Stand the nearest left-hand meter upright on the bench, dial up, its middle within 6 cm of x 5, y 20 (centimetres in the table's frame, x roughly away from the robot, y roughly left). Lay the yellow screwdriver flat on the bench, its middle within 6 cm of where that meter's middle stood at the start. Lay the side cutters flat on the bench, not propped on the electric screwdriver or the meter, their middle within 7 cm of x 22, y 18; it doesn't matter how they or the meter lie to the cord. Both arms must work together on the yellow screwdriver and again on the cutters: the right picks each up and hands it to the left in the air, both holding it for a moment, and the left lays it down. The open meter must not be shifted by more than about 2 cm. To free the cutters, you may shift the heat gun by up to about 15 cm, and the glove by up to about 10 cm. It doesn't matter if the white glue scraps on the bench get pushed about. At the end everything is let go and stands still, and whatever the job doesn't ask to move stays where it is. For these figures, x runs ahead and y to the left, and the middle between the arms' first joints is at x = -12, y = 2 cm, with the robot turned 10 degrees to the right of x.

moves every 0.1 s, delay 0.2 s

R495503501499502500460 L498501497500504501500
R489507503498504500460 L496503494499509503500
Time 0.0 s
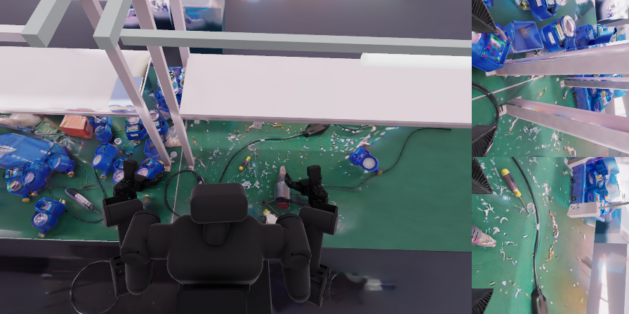C563 R576777378483557580598499522106e566766255 L408779379523559578596499472109e411766258

R481508505498504501460 L490506489498512505500
R478509505498505501472 L489507488498514506500
R477510506498506501489 L487509486498515506500
R475511506498506502500e487506511 L487509485498517506500
R474511506497505502500e487506512 L486510484497518507500e471477487
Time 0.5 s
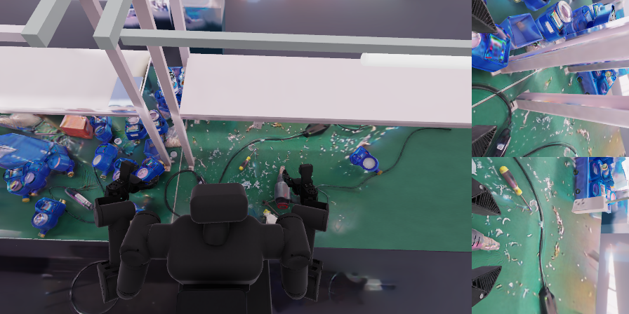C563 R570782380490560579599500513064e561768258 L405780375535561571588506452109e403760254

R476511505497505501500 L486509484497518507500e472477490
R474510507498506501500 L486509484498517507500
R474512506497506501500 L487509484498517507500
R474513506497506502500 L487509484498518507500
R475512507497506502500 L487508485498518507500
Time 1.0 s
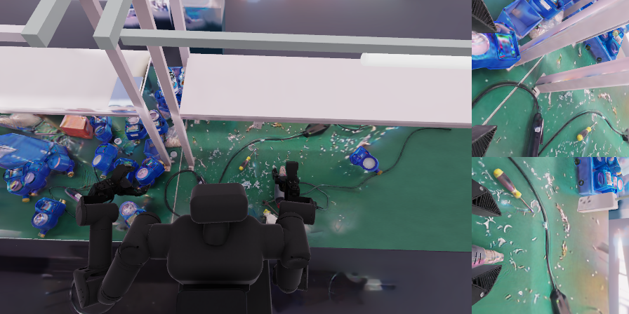C563 R559788383499565576600501501063e553771264 L399784367548568555566514426109e390751251

R478513506497506501500 L487509485497518506500
R481512506497507500500 L487508485498518506500
R479513505497507501500 L486508486498517507500
R479513506497506501500 L487508485498517507500
R478514506496506501500 L488508486498518507500
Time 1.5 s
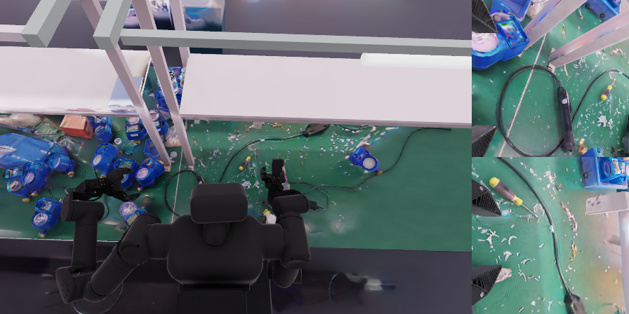C563 R548794386507568573599503488063e549772269 L393787360555575537536518409109e381744254

R477513506497506501500 L488509485498518506500
R477513506497506501500 L488508486498518506500
R475514505496505501500 L488507486498518506500e480478514
R475514506497505501500 L488506486498519507500e479475515
R476513506497506501500 L488509484497519507500
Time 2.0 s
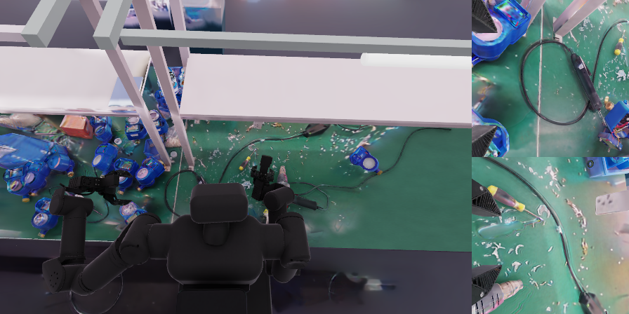C563 R538801389515573567597503476063e548773274 L387790354555582517502519402109e373737260

R475513505497506501500e500501516 L489509484497518506500
R475512506497506501500 L488508486498518506500
R477513505497506500500 L488507487498518507500e485475518
R476513506497506501500e498500520 L488507486498518507500e485472518
R475513506497505501500e499499522 L488508483497519507500
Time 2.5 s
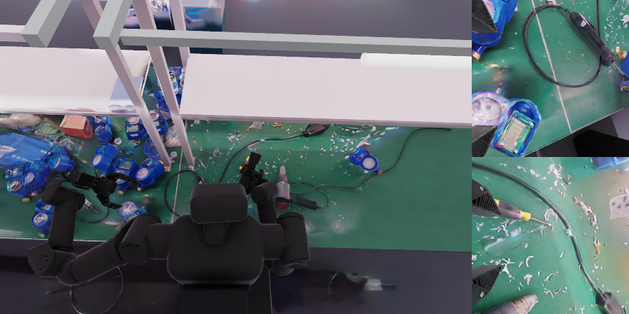C563 R527808392522577560593503462063e546773283 L381794346545589496464514408109e365726270

R478513506497505500500 L488509483497518506500
R477512506497506500500 L488507486498518506500
R478511505497506500500e497497525 L489506488498516506500
R484506504498503500500e503497520 L493504492499511504500
R490505504499502499500 L495503494499508503500e496488509
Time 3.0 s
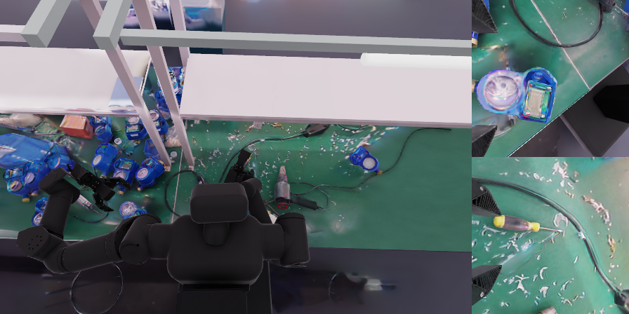C563 R517814395527580554588502452063e544773291 L375797339532593482438506421109e361718277

R491506504499503500500 L495503494499508503500e496488508
R489506502498503500500 L494503493499508503500
R491504502e501497514 L496503494499506502500
R494501502 L498501497500503501500
R498501502500501500500 L498501498500503501500
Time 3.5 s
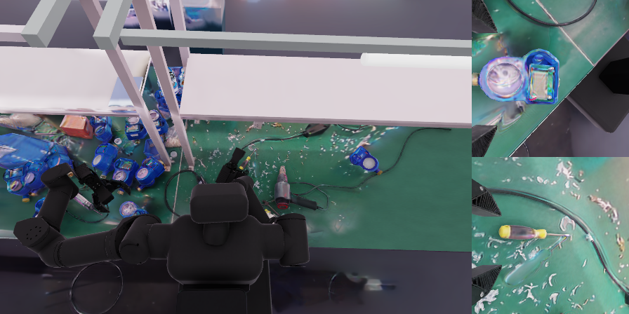C563 R512817396529581550586501449063e543772297 L373799337525594477428502430109e360714281

R497503502 L498502497500504501500
R495503501499502500500e504497513 L498501497499504501500
R494503502e506496515 L497501497499504501500
R496502504500501499500 L497501497500504502500
R497501501 L498501498
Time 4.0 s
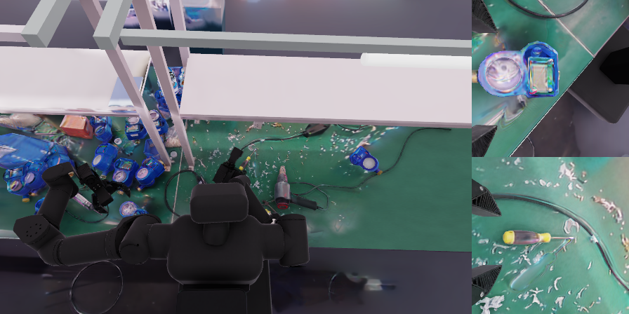C563 R510818397530582549585501447063e544771301 L371799336522594475424501435109e360713282

R498500500
hold
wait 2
R502507506 L505509500
R504515512 L510517500
R507522517 L513525498
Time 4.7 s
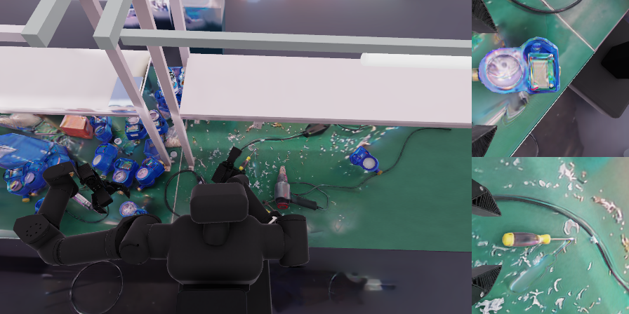C563 R509819398531582549584501446063e544770304 L372801335521595476423500436109e360713283

R508523518e505494519 L512527497
R506515512e508494517 L507518496
R507512511 L505514496e499493509
R505513510 L505516497e499496508
R506514509 L503516494
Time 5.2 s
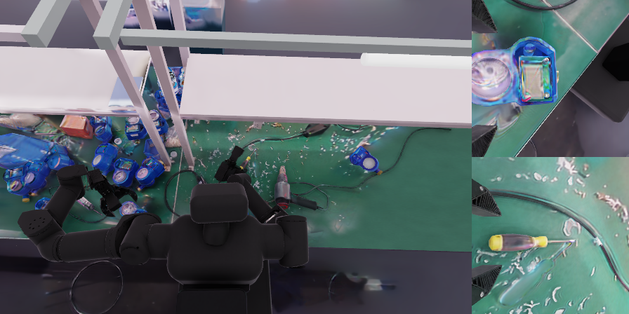C563 R512828405530582549584501446063e546768309 L377811334521595476423501436109e360712285

R505511508e505495513 L504513496
R502506505e507495513 L502507500
R504505505 L501506499
R503506504 L500507499
R504506504 L502508498
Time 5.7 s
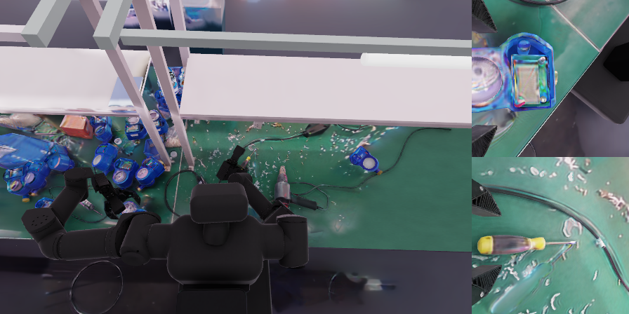C563 R514833408531582549584501446063e548766313 L378817333520595475423500437109e360713286

R503505504e505495509 L502506498
R502505504e506495511 L501506498
R504504505 L501506498
R503504503 L501505499
R502502501 L500503500
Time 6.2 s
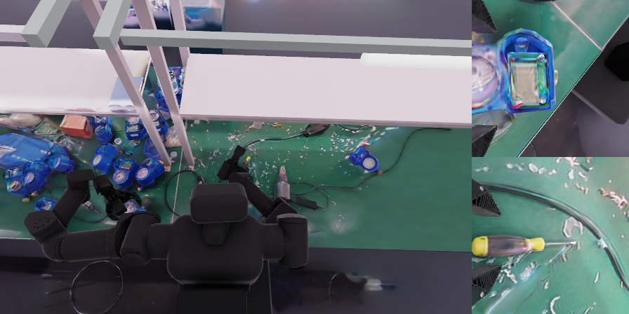C563 R515836409531582549584500446063e549765316 L379820332521595475423500436109e361716285

hold
hold
hold
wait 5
R500500500499500500460 L500500500500500500460
R500500500499500500460 L500500500500500500460
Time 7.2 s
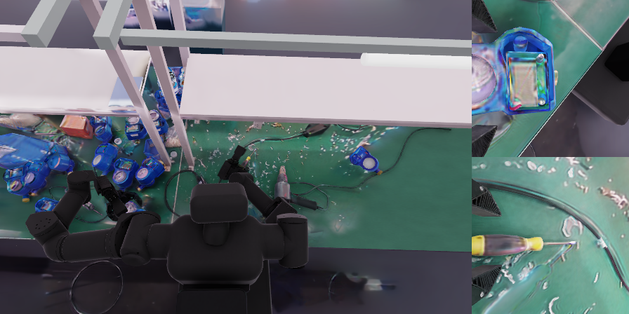C563 R515837409531582548584500446059e549765316 L379821332521595475423500436107e361717285

R501500501500500500460 L500500500500500500460
R501501500500500500464 L500500500500500500460
R501501500500500500475 L500500499500500499460
R501501500500500500475 L500500499500500499460
R501501500500500500475 L501500500499500500460
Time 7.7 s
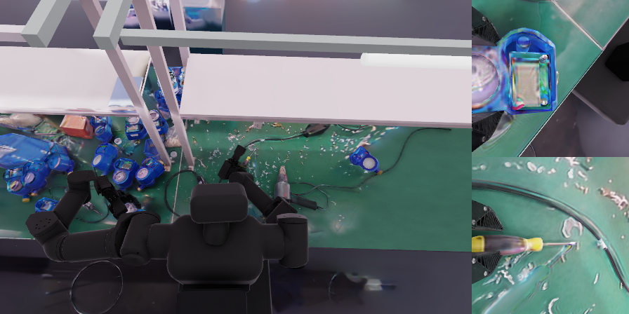C563 R515836410531582548584500446026e550765316 L378821332521595475423500436077e361717285

R499490497500497500490 L501494500
R497480495500494500490 L502488499
R493470492500489500490 L506484500501498500490
R491466489500484500490 L509482504502497500490
R494477493501489500490 L508489501
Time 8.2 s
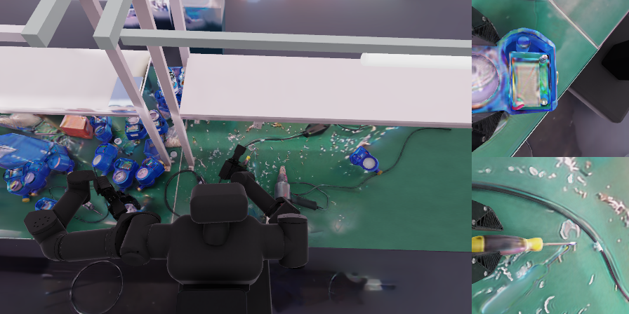C563 R513828407525582551590500456026e555765315 L380817331520595475424499435077e361715283

R495483493501488500490 L512494500500496499490
R491484488500483500490 L516492503501493499490
R492483488501480500490 L524493503502492498490
R491486489501480500490 L524495503502492499490
R492488489500480500490 L524495502501492499490
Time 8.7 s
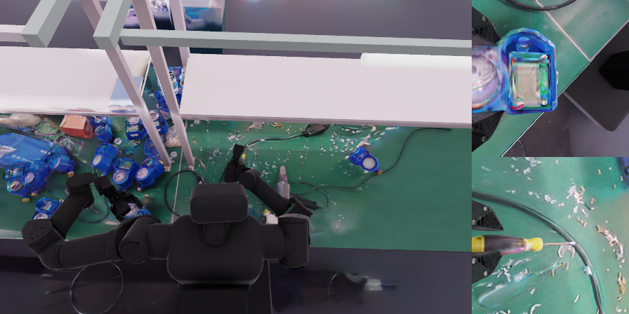C563 R510820403512582556598500480026e566762314 L386815329523594476430499428077e361717276

R492489490500480500490 L524495502501492499490
R493490490501481500490 L523496502501492499490
R492491489501480500490 L523496502501492499490
R492493489501480500490 L523496501501492500490
R493493490501481500490 L524496501502492499490
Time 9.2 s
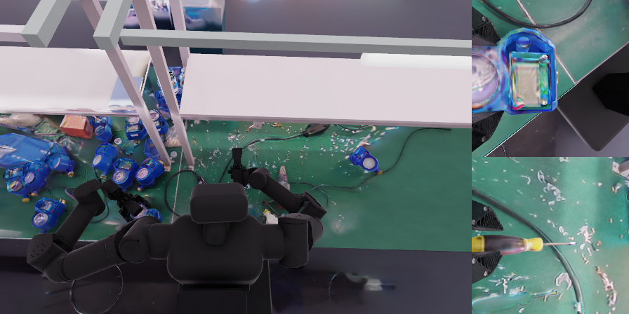C563 R506817397491582556599500515026e579757315 L397815328526594480442499418077e365723266

R493493490500481500490 L524496501501493499490
R493493490500480500490 L523496501501492499490
R493493491501480499490 L523496500501492499490
R493493490501480499490e510489505 L524496499501492499490
R492493489501480500490e509489504 L524496500501493500490
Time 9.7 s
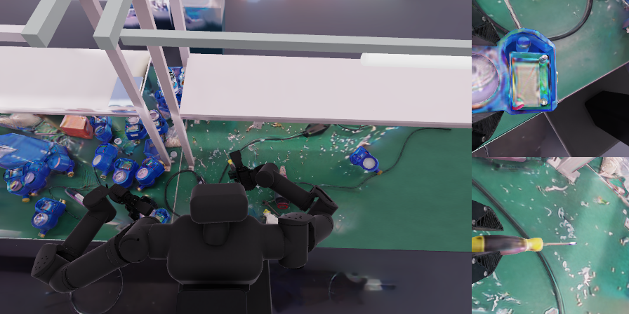C563 R502815391472583549587501549026e587750318 L407815326529594485455499411077e368727259

R493492490501481500490 L526496499501493499490
R494493490501481500490 L526497499500493499490
R492493489501481500490 L525497499500492499490
R493494489501481500490 L525496500501493499490
R492494489501480500490 L525496501501493499490
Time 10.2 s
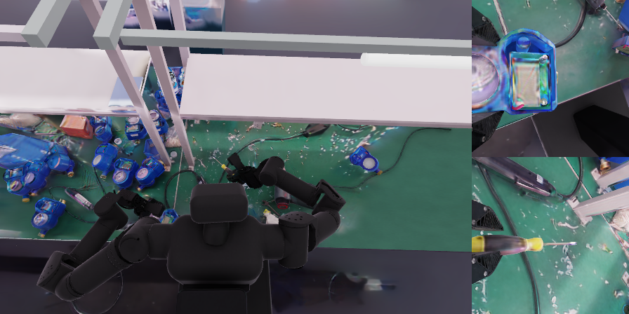C563 R498812385456582537565501576026e592743321 L418815325530595489469498405077e373731253

R494494490501480499490 L525496500501492499490
R493493489501480500490 L526496501501492498490
R492493489501480500490 L527496500501493498490
R493494488500481500490 L526496501501493499490
R492494488500481500490 L525498501502493499490
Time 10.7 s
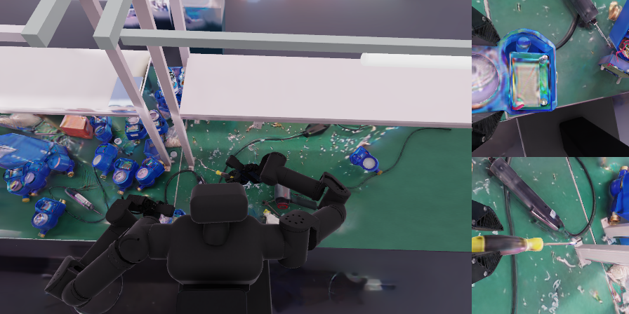C563 R494810379446582519534501594026e595735325 L428815323531595493484498401077e377735249

R494495490501482500490 L523500501502494499490
R497497495501488499490e498497504 L516500501501497498490
R498498496500491499490e498499503 L512501502501499498490
R494497494500491501490 L508504504501498499490
R494497494500491501490 L508505503
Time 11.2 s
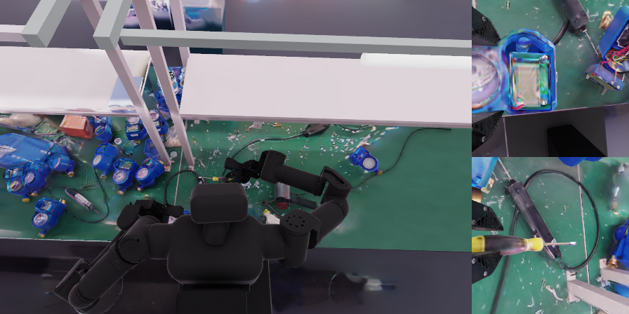C563 R492808375444582504509501600026e596731328 L436816322532595497493499400077e381739247

R496498496500493500490 L507503503501499500490
R497498498501495500490 L504502504
R496498497500495500490 L504503504
R496499496500495500490 L503504504
R496498497501495500490 L503504503
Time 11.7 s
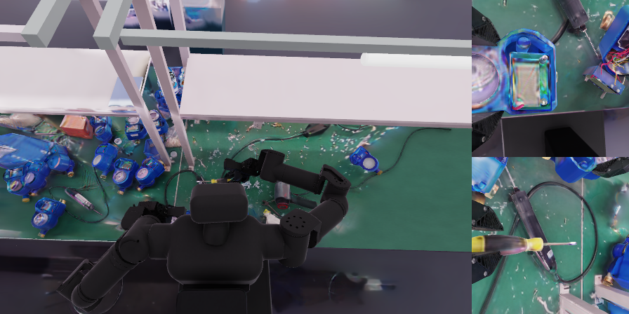C563 R490807373443582497496501600026e595730330 L438819321532595497495499400077e383741247

R497498497500497500490 L502501504
R497499499 L502499504
R497499499 L502498504
R498499499 L502498503
R498499499 L502498503
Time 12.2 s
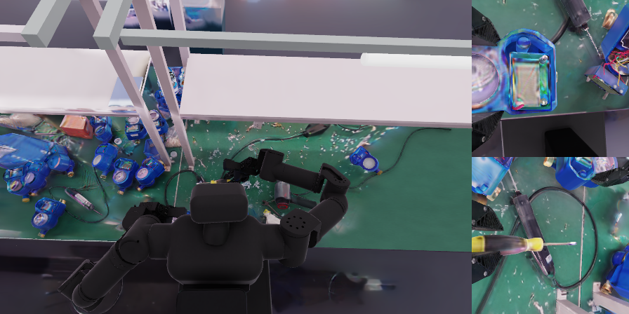C563 R490807372443582496493500600026e594729330 L438821321532595497495499400077e383741247

R498499499 L502498503
L502498503
L501498502
L501499501
hold
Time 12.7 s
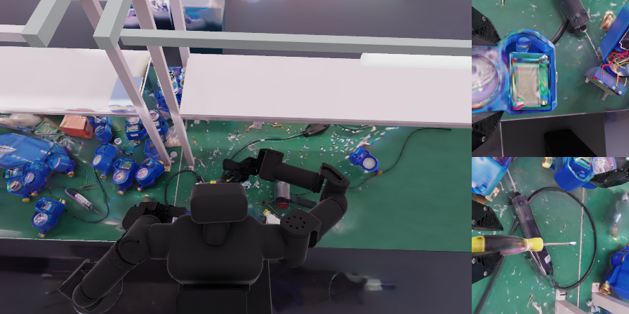C563 R489807372443582496493500600026e594729331 L439820322532595498495500400077e383742248

hold
L500499500500499500523
L500499500500499500523
L500500500500500500520
L498503498499500500510
L498503498
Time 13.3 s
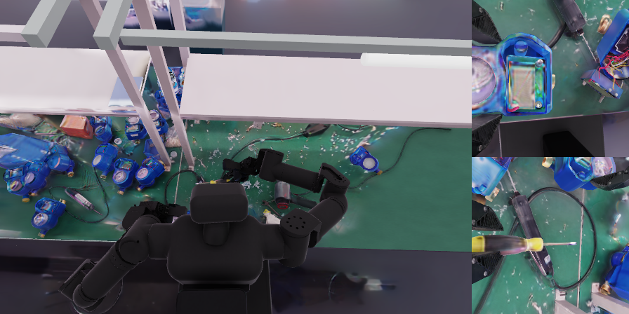C563 R489807372443582496493500600026e594729331 L440819323533594499495501400097e383742247

L498502499
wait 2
L499490500
L498480500
L499465502
L499456503
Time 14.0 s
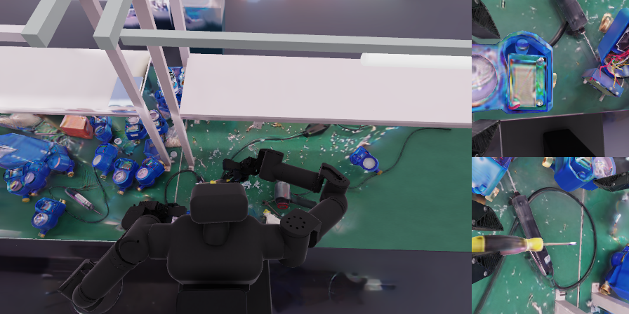C563 R489807372443582496493500600026e594729331 L439815322533594498495499400099e383742249

L506463514501499498500
L512474523501498496500
L517484530502499495500
L519489532502499495500e494517539
L519493531501499495500e494515541
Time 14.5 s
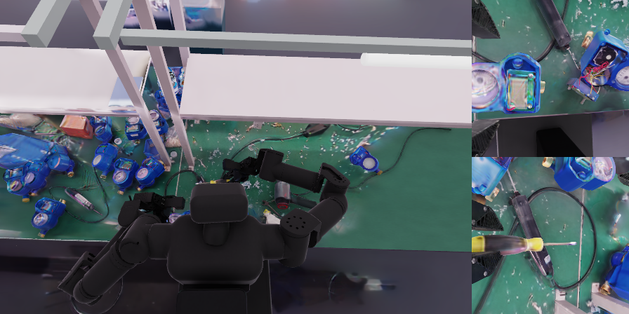C563 R489807372443582496493500600026e594729331 L442801329537593499497500400099e382744255

L518493532501499496500
L519493531501499496500
L520493532501498495500
L520493531501498495500e502510538
L520492531501499495500e500505538
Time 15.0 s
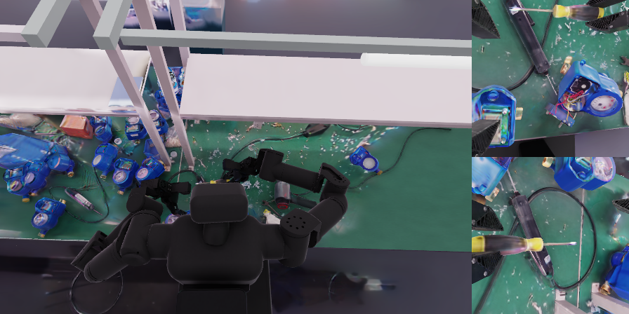C563 R489807372443582496493500600026e594729331 L452798344544590500501500400099e383753272

L517492532501499496500
L518493532501498496500
L520493530501499495500
L520492530501499495500e508503532
L520495530500499495500e507501532
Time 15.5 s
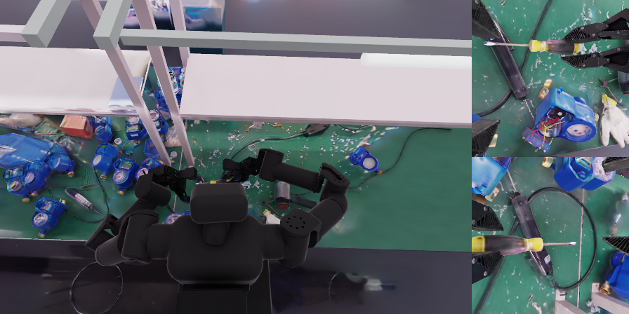C563 R489807372443582496493500600026e594729331 L463795359552585502504500400099e388758289

L519497531501498496500
L523505525501498497500
L524511519500499497500
L516509510
L512510505
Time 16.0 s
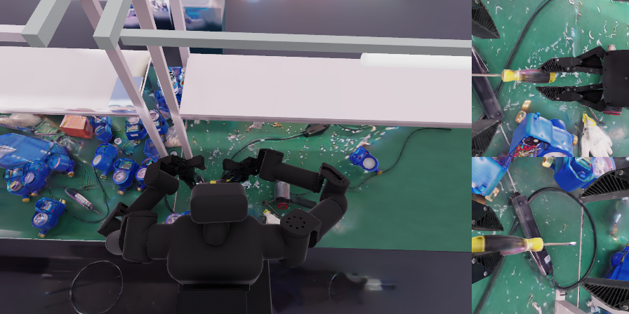C563 R489807372443582496493500600026e594729331 L473797371557582504507500400099e394760299

L512512503
L513514501
L510511501
L507506501
L505505500
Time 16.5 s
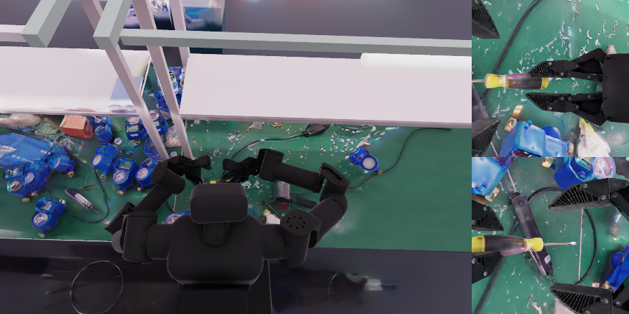C563 R489807372443582496493500600026e594729331 L478803372557582504507499400099e399763300

L505505501
L506505500
L506505500
L505505500
L505505500
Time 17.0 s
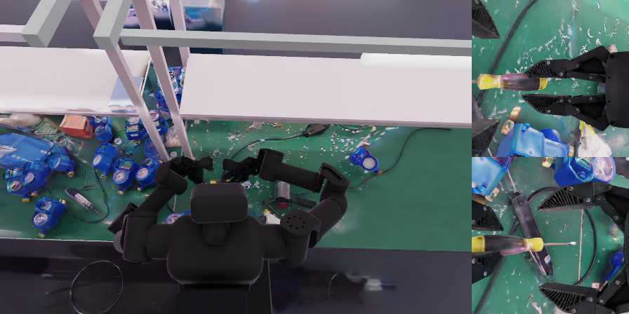C563 R489807372443582496493500600026e594729331 L480805372557582504507499400099e400764301

L505504500
L504502499
L502501499
hold
hold
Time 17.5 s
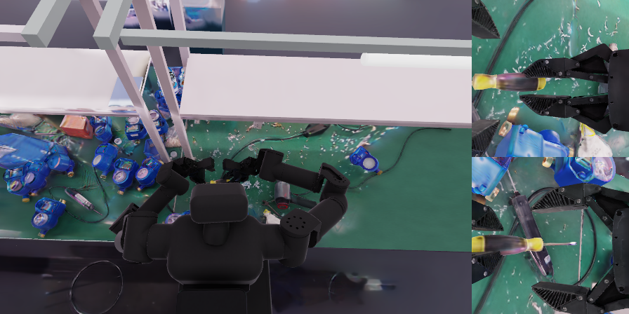C563 R489807372443582496493500600026e594729331 L481807372557582504507499400099e401764300

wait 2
L501499500501500500460
L501499500500500500460
L501500500500501500460
L500500500500500500460
L500500500500500500460
L500499500500500500460
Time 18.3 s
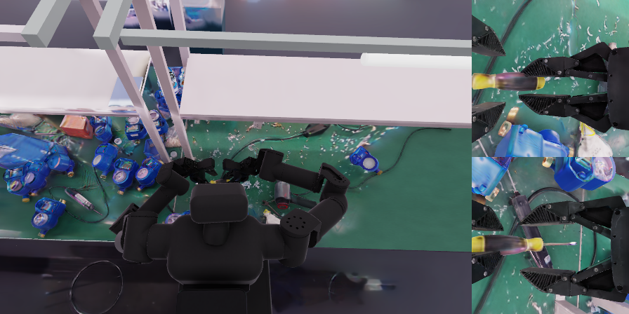C563 R489807372443582496493500600026e594729331 L481807372557582504507500400052e401764300

L500500501500500500462
L500500500500500500475
L499500501501500500481
L499500501501500500481
L499500501500500500481
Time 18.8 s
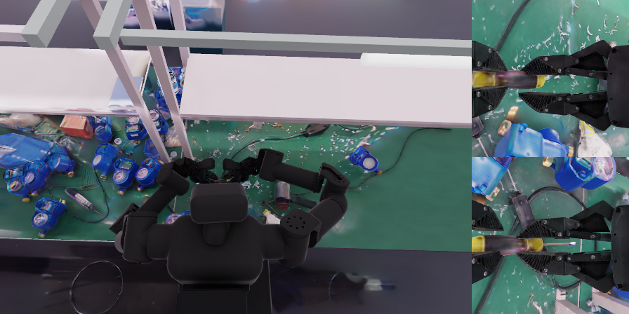C563 R490807372443582496493500600026e594729331 L481807372557582503507499400021e401764300

hold
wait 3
R500500499500499501535
R500500499500499501535
R501501499500500500531
R503502502500501499515
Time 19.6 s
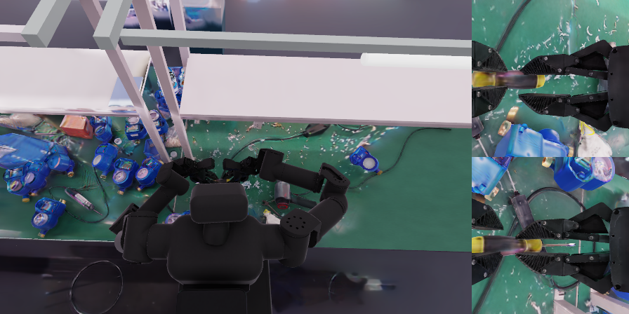C563 R489806372442581495491500600046e594729331 L481807372557582504507500400020e401764300

R502501502500501499505
R501501502
hold
hold
hold
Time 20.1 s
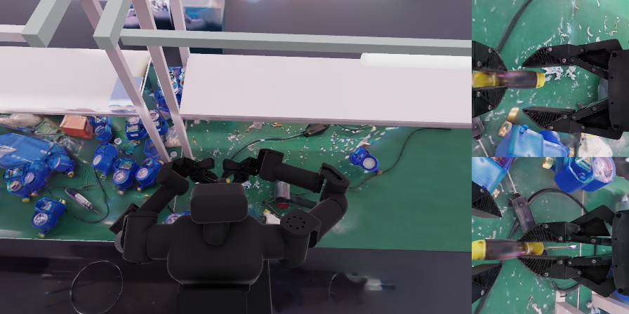C563 R489807372443582495493501600060e595728330 L481807372557582504507500400020e400764299

R509499502501500499500 L492501496
R518499503501500498500 L484503492
R528499503501500496500 L474505489
R532499503500500495500 L470506487500498500490
R534499504500500494500 L467507486
R534499504501500494500 L468507485
R534500503501500495500 L467507486
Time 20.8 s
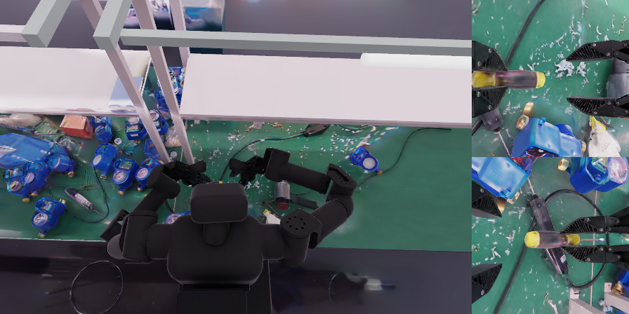C563 R502807373449586496492501600060e600725327 L469809368558582504507500400020e393761291

R535501503501500495500 L467507486
R534505501500501493500 L467507486
R533507499500502493500e509499489 L467507486500498500490
R531511496500503493500e508502488 L467508486
R530516494500504492500 L466509485
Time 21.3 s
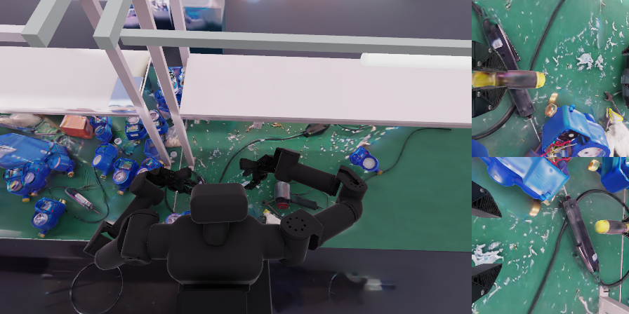C563 R520808374459591498494500600060e605721322 L452811361558581505508501400020e385755279

R526520492500504492500 L466508485
R524522491499505492500 L466508485499498501490
R524524488499505491500 L466508485
R523524489499505491500 L467508485
R521524488499505492500 L466508486
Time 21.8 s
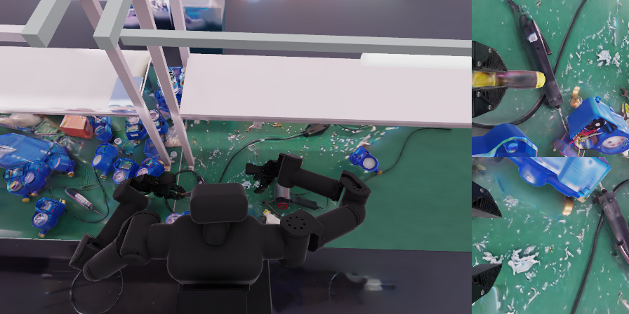C563 R532817371472596500502500600060e607722320 L437814355558581506509500400020e380749269

R520525489500505492500 L466507486499498501490
R522525488499505491500 L466507485
R522524488499504492500 L467507485
R525519491499504493500 L466508485499498500490
R529516491499503494500 L466508485
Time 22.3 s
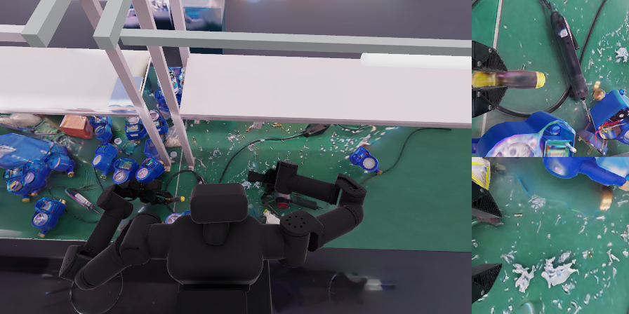C563 R543829367486599502511500599060e607724318 L421817349557582506510500401020e377744262

R533510495500502497500e511498484 L467508484
R536506495e515493480 L467508484
R537503495 L467510486
R537501496 L468512487500498500490
R546503495498503497500 L470516488
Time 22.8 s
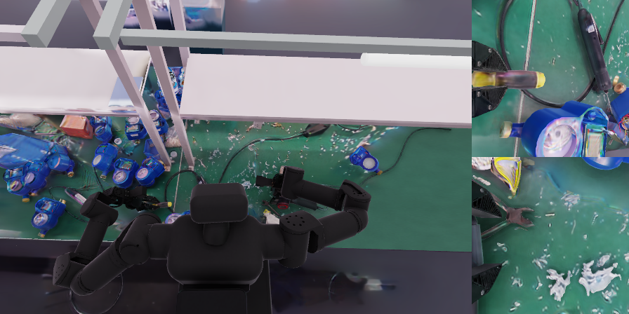C563 R556832364488599502511499599060e611723312 L404821343557582507511500401020e376741259

R546504495498503496500 L473519489
R530503496499502497500 L483513494
R523502496 L487512497
R523502497 L488513498
R527502497 L488514497
